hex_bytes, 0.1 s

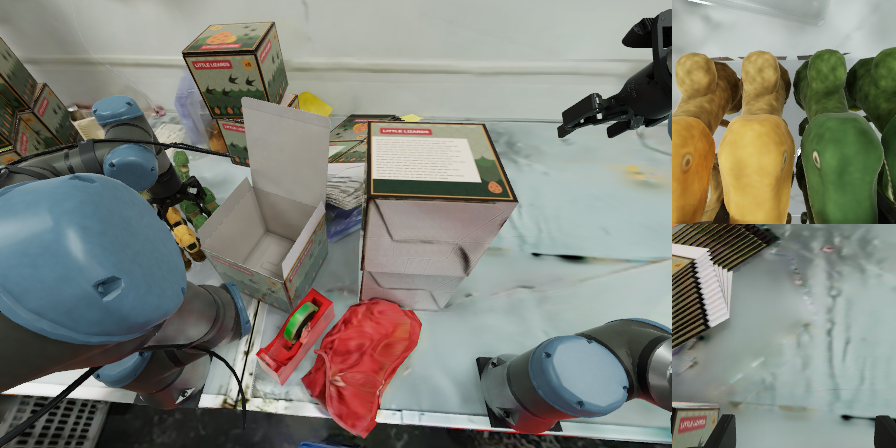R 463 336 469, 1 89 46, 100 0 -2, 87. L -407 602 487, 0 100 0, 76 0 65, 80. Camera 756, -1 79 61, 100 1 0

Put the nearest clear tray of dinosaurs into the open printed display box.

8008008008008008000198127FB7C18008008008B8
